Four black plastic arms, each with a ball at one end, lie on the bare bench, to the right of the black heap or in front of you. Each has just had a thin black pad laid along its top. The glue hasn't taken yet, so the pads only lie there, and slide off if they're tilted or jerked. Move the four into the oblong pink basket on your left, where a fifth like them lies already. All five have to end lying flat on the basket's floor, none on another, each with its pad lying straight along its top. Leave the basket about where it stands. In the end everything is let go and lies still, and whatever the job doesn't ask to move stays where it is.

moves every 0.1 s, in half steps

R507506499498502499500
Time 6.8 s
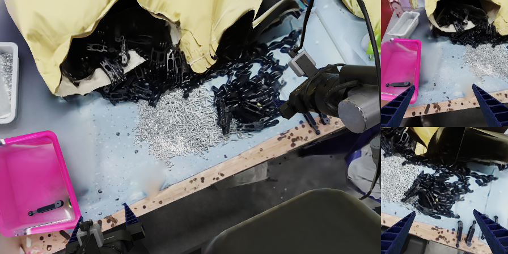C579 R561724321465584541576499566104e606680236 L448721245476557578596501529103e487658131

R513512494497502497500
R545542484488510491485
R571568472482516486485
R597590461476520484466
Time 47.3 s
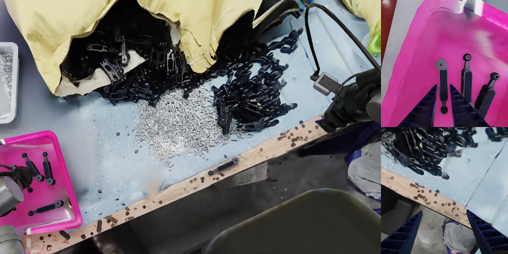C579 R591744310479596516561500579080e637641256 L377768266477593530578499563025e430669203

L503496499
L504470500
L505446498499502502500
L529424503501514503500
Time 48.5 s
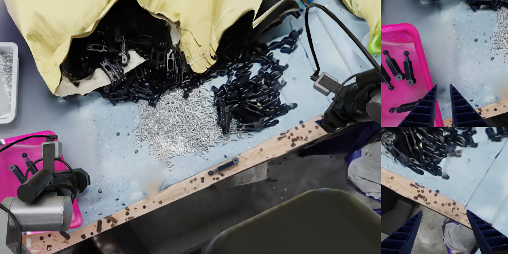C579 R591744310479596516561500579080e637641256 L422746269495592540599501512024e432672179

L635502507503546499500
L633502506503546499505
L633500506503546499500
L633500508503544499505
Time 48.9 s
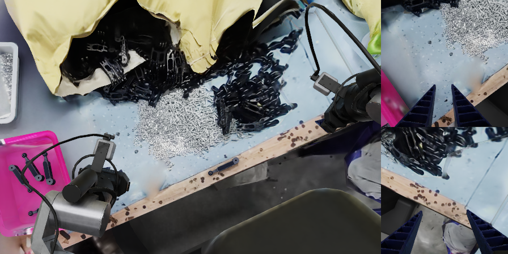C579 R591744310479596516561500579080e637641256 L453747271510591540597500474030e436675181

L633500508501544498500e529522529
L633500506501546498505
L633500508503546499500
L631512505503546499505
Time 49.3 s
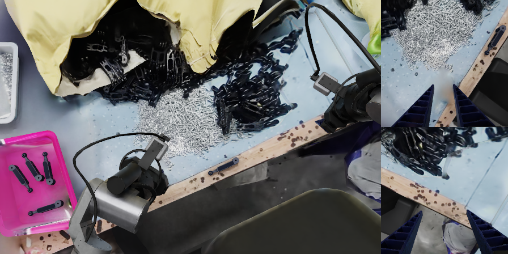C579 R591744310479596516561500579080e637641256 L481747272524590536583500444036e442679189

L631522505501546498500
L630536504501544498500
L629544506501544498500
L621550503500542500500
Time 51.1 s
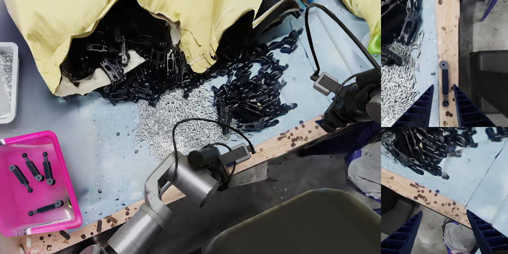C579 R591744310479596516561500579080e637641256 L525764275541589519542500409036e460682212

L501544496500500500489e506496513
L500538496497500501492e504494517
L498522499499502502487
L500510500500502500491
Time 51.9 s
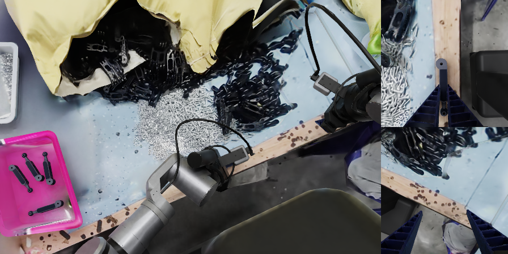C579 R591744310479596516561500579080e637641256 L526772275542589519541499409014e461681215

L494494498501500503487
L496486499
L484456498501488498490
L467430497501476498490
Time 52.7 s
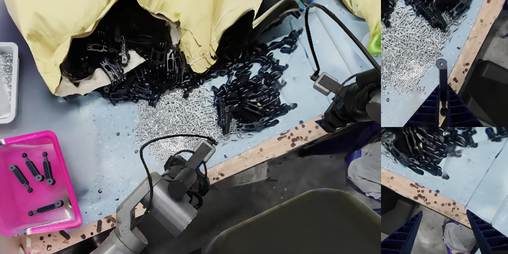C579 R591744310479596516561500579080e637641256 L501748272524590537583501445014e445680198

L396426480503424497490
L395448482503424497490
L392476478501424496490
L392492480501424498490
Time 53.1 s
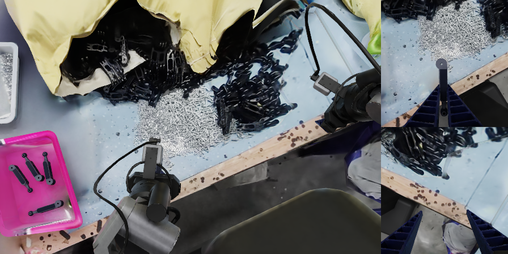C579 R591744310479596516561500579080e637641256 L479739268503589546600501493014e443680184

L390498478499424497490
L393498481501424496490
L390498484503422499490e542516482
L391500482501422498490e544518498
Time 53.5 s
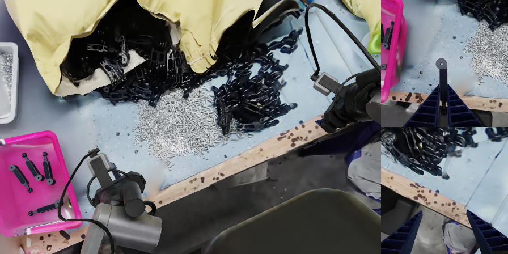C579 R591744310479596516561500579080e637641256 L450739263474589538583501556014e450683178

L393500483501422498490
L389500486502424501490
L390500489503424499490
L389498488503422499490
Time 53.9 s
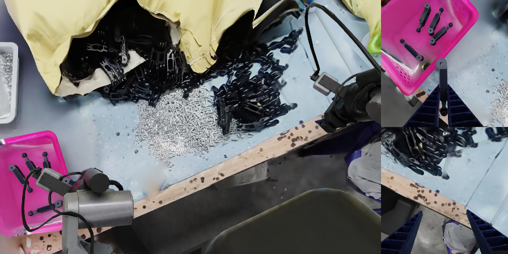C579 R591744310479596516561500579080e637641256 L426739257458589516538501593014e454685184

L388502490503422499490
L390510490503424499490
L393536492502428501490
L402562493502432501490
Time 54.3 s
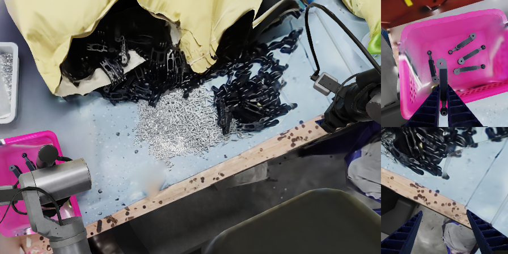C579 R591744310479596516561500579080e637641256 L402745253455589492482500598013e452683197

L431574496501450498490
L454574501501468498490e471476551
L481550505500486500490e476482527
L491522505
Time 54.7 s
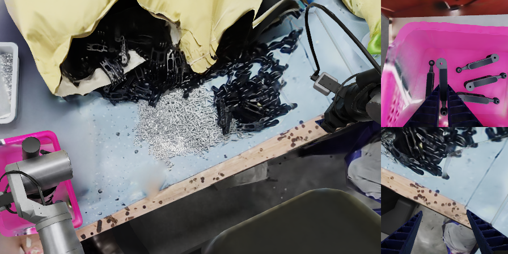C579 R591744310479596516561500579080e637641256 L394757250458589481462501592014e448680206

L500506515
L500500515
L500496515
L501496513
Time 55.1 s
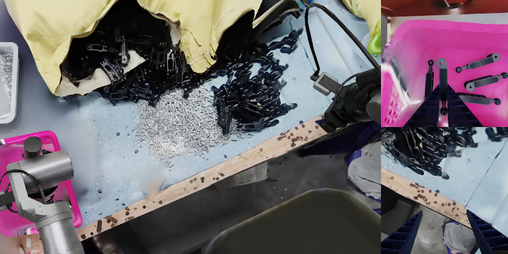C579 R591744310479596516561500579080e637641256 L394758251458589481462502592014e448680206

L501496513
L501496513
L500498511
L500498506
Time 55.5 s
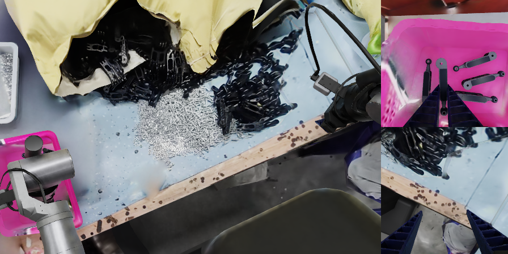C579 R591744310479596516561500579080e637641256 L394758252458589482462500593014e448680207

hold
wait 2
L500506500
L500512500500502500490
L501528498500504500490
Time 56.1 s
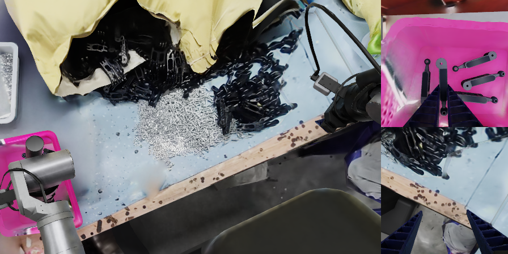C579 R591744310479596516561500579080e637641256 L393759252457589483463500593014e448679207

L501540498
L503540497
L503536499
L503522499500502500504e490494503
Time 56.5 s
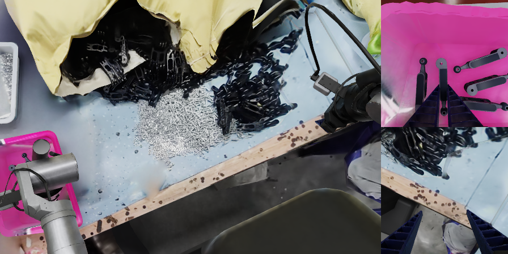C579 R591744310479596516561500579080e637641256 L394767252458589484464499593014e448679209

L503510497e488496497
L496502499500502500514
L502504501
L501498498498500499506
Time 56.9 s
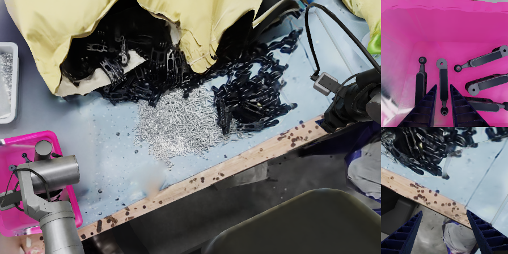C579 R591744310479596516561500579080e637641256 L394768252458589484465500594025e447678208

L501494498
L502470505
L505446509
L519422527502500501534
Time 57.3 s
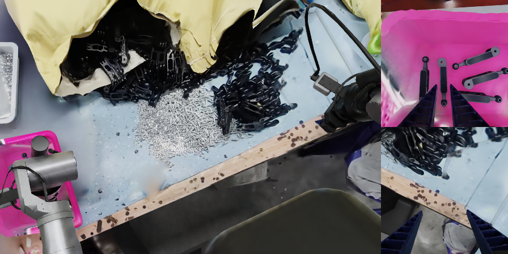C579 R591744310479596516561500579080e637641256 L395759253458589483464501593031e446678207

L534410544502500501534
L531404547502502501540
L523404535502502501525e484488513
L510420517502500501512e479488504
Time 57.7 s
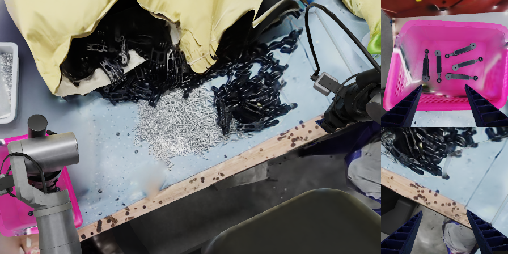C579 R591744310479596516561500579080e637641256 L401740260458589483464501593078e445677209

L499434508
L499464502
L499486504
hold
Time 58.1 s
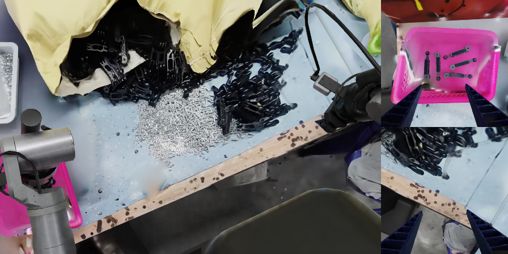C579 R591744310479596516561500579080e637641256 L401734261457589484464500593078e443676210

hold
hold
hold
hold
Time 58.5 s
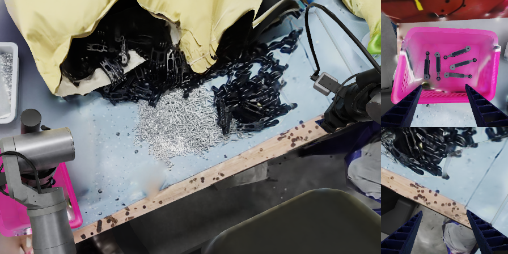C579 R591744310479596516561500579080e637641256 L401734261457589484464500593078e443676210

hold
hold
hold
hold
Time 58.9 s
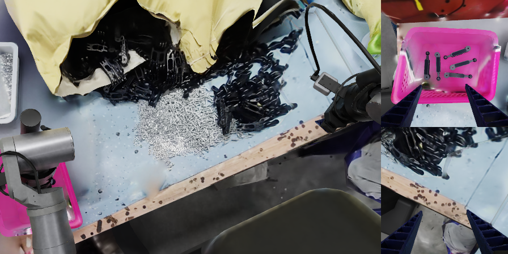C579 R591744310479596516561500579080e637641256 L401734261457589484464500593078e443676210

hold
hold
hold
hold
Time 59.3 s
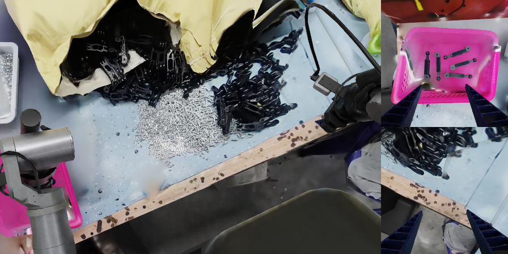C579 R591744310479596516561500579080e637641256 L401734261457589484464500593078e443676210

done
